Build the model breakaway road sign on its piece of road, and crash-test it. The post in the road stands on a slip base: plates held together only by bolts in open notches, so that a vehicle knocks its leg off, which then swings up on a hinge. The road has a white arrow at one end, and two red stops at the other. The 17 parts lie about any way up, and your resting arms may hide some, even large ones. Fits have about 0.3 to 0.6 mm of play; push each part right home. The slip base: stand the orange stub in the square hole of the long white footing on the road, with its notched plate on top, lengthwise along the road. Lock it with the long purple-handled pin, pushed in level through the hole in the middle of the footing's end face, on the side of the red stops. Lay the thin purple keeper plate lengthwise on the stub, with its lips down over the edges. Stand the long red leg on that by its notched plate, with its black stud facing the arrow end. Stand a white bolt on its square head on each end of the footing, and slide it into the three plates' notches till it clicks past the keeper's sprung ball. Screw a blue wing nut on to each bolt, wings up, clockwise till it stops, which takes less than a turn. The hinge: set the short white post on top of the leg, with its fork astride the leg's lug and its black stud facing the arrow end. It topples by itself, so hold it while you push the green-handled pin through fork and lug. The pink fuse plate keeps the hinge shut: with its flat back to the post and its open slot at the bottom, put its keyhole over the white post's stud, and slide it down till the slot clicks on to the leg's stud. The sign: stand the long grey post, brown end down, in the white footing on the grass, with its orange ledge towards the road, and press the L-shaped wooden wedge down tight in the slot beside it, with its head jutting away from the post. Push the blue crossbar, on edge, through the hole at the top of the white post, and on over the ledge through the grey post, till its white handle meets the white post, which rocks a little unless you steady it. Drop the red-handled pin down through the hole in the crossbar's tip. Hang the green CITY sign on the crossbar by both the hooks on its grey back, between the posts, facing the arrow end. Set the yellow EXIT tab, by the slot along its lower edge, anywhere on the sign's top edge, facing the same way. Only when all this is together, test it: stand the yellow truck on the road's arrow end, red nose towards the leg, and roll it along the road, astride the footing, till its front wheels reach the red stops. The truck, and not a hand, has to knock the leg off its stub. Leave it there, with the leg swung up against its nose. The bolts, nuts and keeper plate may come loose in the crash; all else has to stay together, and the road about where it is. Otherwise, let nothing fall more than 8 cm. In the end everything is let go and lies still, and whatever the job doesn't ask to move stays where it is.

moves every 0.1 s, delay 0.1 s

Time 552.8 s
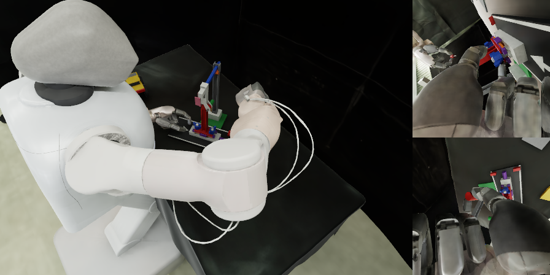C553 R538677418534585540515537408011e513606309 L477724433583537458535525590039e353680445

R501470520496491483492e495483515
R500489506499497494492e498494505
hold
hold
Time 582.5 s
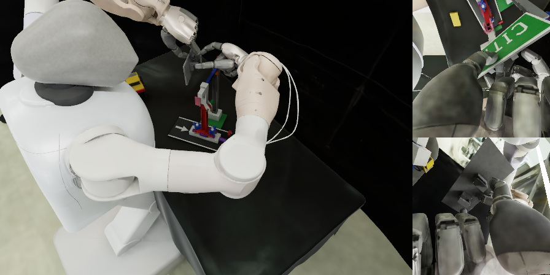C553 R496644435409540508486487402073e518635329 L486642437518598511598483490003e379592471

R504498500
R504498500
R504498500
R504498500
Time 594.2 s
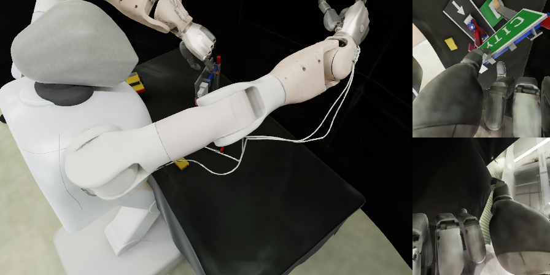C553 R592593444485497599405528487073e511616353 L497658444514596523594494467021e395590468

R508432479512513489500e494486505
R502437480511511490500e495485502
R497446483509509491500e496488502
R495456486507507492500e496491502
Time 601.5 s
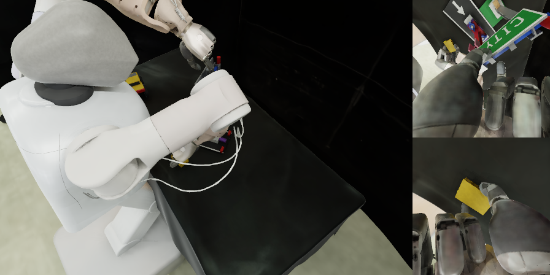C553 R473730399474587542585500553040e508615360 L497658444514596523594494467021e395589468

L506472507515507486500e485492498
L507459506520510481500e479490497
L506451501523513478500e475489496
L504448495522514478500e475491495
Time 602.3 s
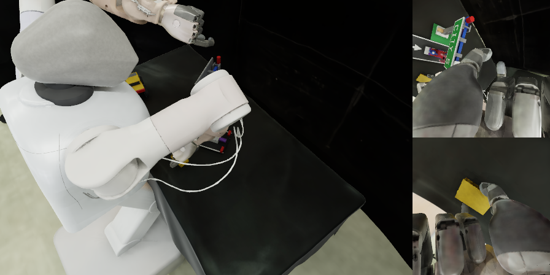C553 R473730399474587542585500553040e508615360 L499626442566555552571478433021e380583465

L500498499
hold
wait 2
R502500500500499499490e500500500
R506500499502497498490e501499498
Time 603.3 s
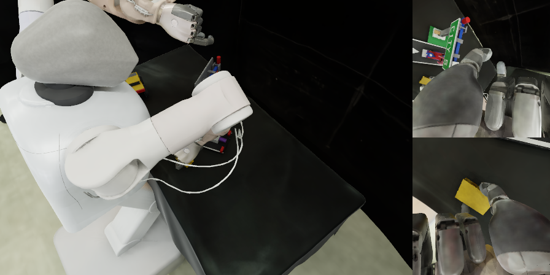C553 R479730398476586544578490561040e509614357 L499625442568552552570478432021e379583465

R528498500509487490490e505495486
R530497502510486488490e505494485
R531494503510486488490e505494484
R532493504509485487490e505495484
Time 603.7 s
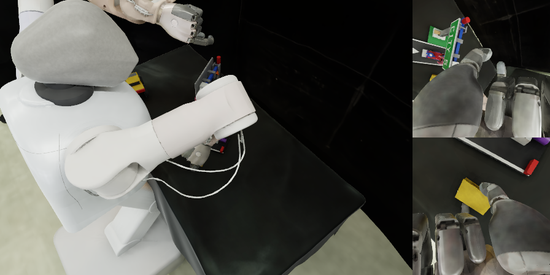C553 R491729398480584551561470573040e511612351 L499625442568552552570478432021e379583465

R532492506509485487490e505496484
R531491507510485487490e504496484
R529489508509485488490e503495485
R527489508508486488490e503496486
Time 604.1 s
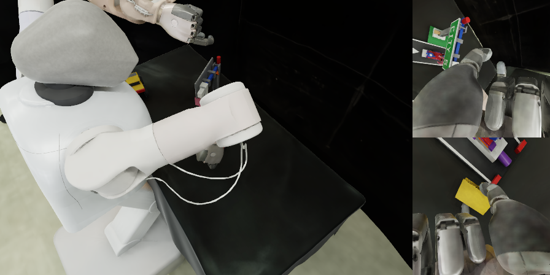C553 R505725401484580558534449579040e513610345 L499625442568552552570478432021e379583465

R523489508508489489490e503497486
R520489507507490491490e502497488
R516491506505491493490e501498491
R510493504503494495490e501499493
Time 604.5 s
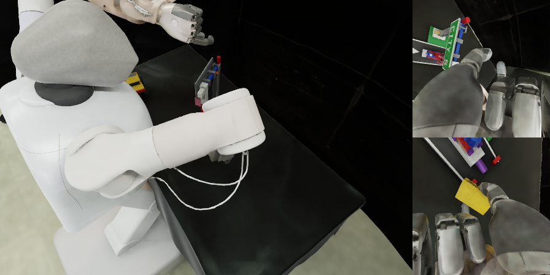C553 R515721404486576564511437577040e514608339 L499625442568552552570478432021e379583465

R505496502502497497490e501499496
R502499501e500500499
hold
hold
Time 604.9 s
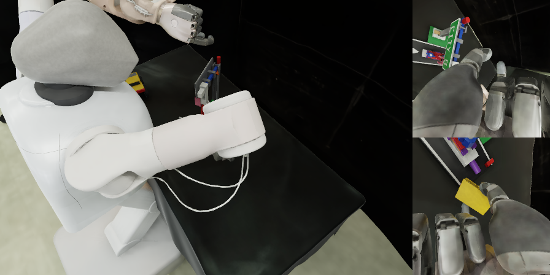C553 R518719405486575565505435576040e514608338 L499625442568552552570478432021e379583465

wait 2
Re500500499
R502499502501498499490e500501499
R504498505502497497490e501501499
R506497508503496495490e501502500
R508496511504494493490e501503499
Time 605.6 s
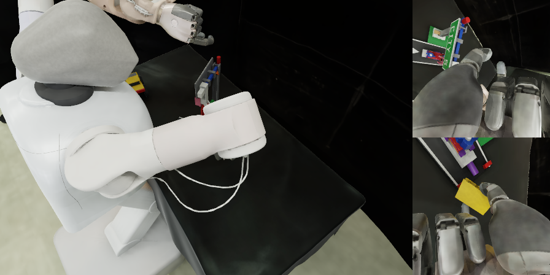C553 R519718407486574566501433574040e514609338 L499625442568552552570478432021e379583465

R510495514504493492490e501504499
R512493516505492491490e501504499
R513491518506491489490e501504498
R514488522507490488490e502505498
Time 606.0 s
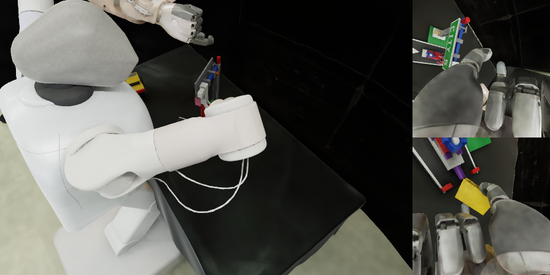C553 R523716413487570570483429569040e515610337 L499625442568552552569478432022e379583465

R515486524508489487490e502506498
R515483526509489486490e502506498
R514480527510488485490e502506498
R514476529510487483490e502506497
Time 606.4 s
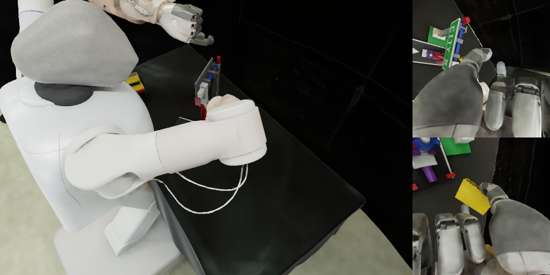C553 R529709424489564576457427554040e516613336 L499625442568552552569478432022e379583465

R513473530511487482490e502507497
R512470530512488481490e502508497
R510466530512488481490e502508497
R509463529512487480490e502507497
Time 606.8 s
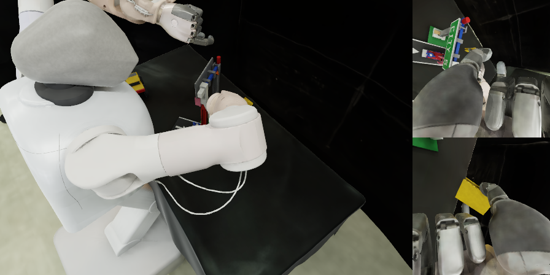C553 R534696438489553584429436531040e516616335 L499625442568552552569478432022e379583465

R506461527512487479490e502508497
R503459525512488479490e502508496
R502457523513488478490e502508496
R499457521513488477490e502508496
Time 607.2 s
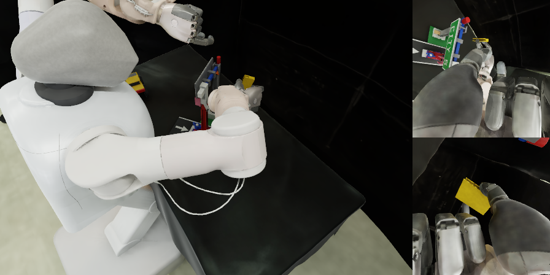C553 R536678449487540591409460505040e517619334 L499625442568552552569478432022e379583465

R496456518513488477490e501509496
R494457514512488477490e501508496
R491458511512489476490e501508496
R489460508512490476490e501508496
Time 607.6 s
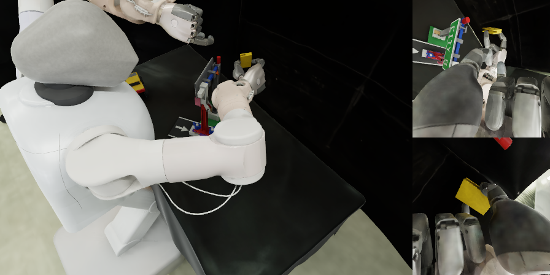C553 R534659457482528594402496482040e518622332 L499625442568552552569478432022e379583465

R488463505511490476490e501508496
R487465502510491476490e501508495
R485469500509491477490e501507495
R485473498509491477490e501507496
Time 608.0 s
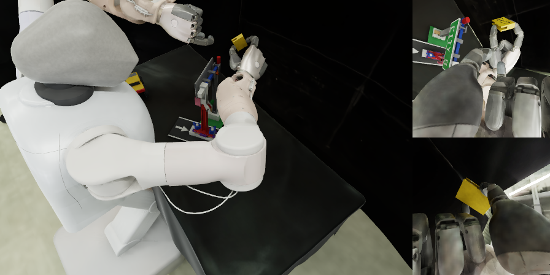C553 R528643459476520595411535470040e518626330 L499625442568552552569478432022e379583465

R485478496508492477490e500507496
R485482495507493477490e500507495
R486485494506494478490e500507495
R487489494505495479490e500506496
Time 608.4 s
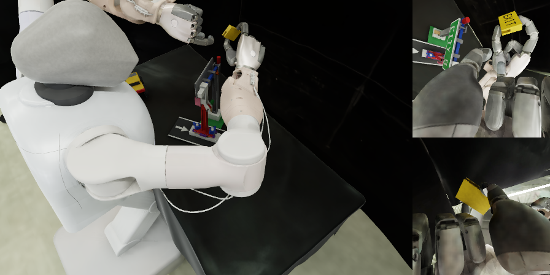C553 R521634457471519594434567467040e518629328 L499625442568552552569478432022e379583465

R488493494505495479490e500505496
R489495493504495480490e500505496
R491497493503496482490e500505496
R493500494502496483490e500505496
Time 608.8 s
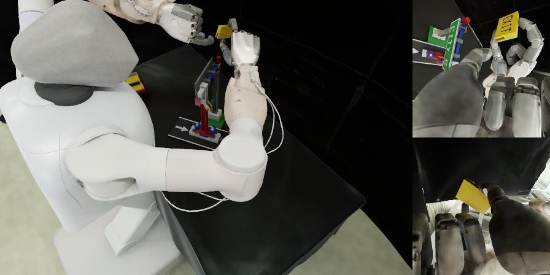C553 R516631454471522593460586468040e518631327 L499625442568552552569478432022e379583465

R494502494502497484490e500504497
R495503495501498486490e500504497
R496503495501498488490e500504497
R497504496501498489490e500503498
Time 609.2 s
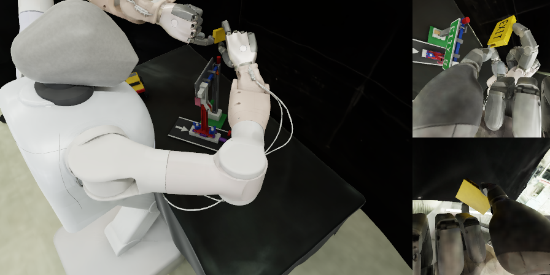C553 R513632452472526592483593468040e518633325 L499625442568552552569478432022e379583465

R498503497501499491490e500502498
R499502497500499493490e500501498
R500502498500499495490e500501499
Re500501500
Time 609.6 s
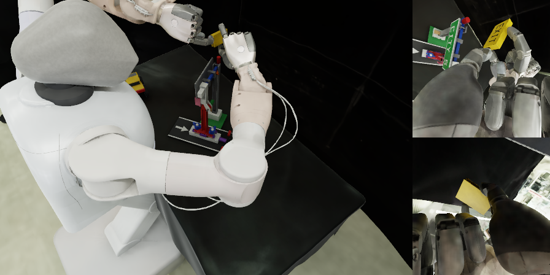C553 R512633451474529592495595469040e518634325 L499625442568552552569478432022e379583465

Re500501500
hold
hold
hold
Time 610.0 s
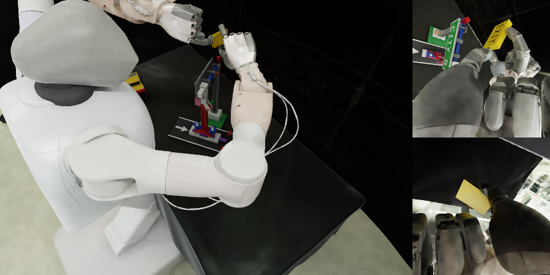C553 R513634450474529592496595469040e518634325 L499625442568552552569478432022e379583465

hold
L503502503
L505504505500499501500
L506506505
L505505505e506510508
L505504504e505512509
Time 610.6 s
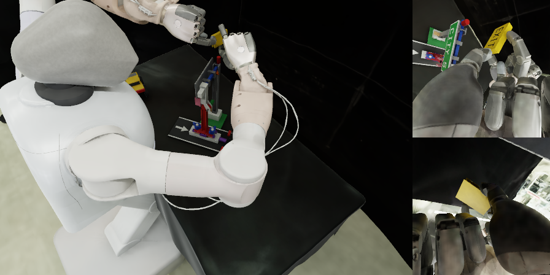C553 R513634450474529592496595469040e518634325 L502626444567553552570478432022e381584466

L504504504
L503503503
L503503503
L503503503
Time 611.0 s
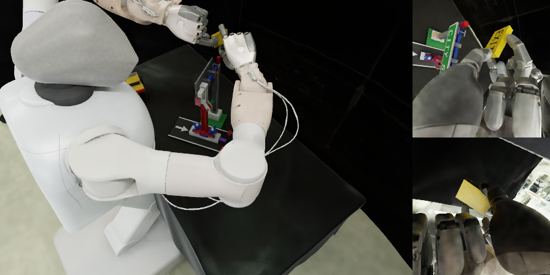C553 R513634450474529592496595469040e518634325 L503628445567553552570478432022e383586468

L503503502
L503502502
L502502502
L502502502
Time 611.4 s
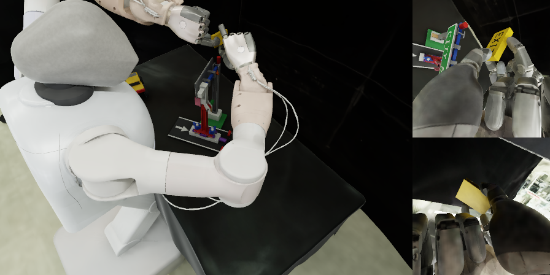C553 R513634450474529592496595469040e518634325 L504629446567553552570478432022e384587468

L503502502
L503502502
L501502501
L501502501
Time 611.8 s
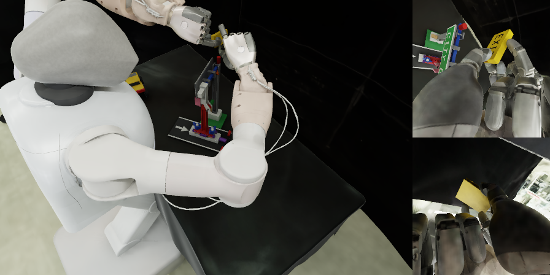C553 R513634450474529592496595469040e518634325 L505629447567553552570478432022e385587468

L502502502
L502502502
L502502502
L503502502
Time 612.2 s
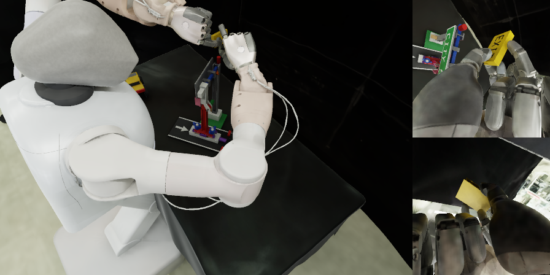C553 R513634450474529592496595469040e518634325 L506630448567553552570478432022e385587468

L502502501
hold
hold
L500500500500500500488
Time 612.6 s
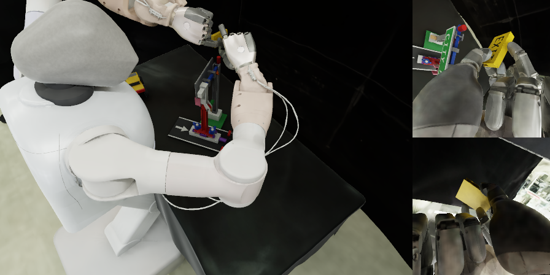C553 R513634450474529592496595469040e518634325 L507631448567553552570478432022e386587468

L500500500499500500488
hold
Le500496497
Le501496497
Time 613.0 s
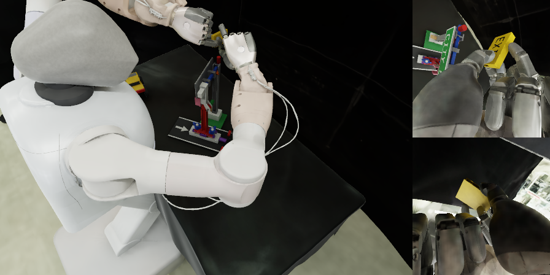C553 R513633450474529592496595469040e518634325 L507631448567553552570478433012e386587468

hold
L500500500500500500489
L500500500500500500489
L500500500500500500492
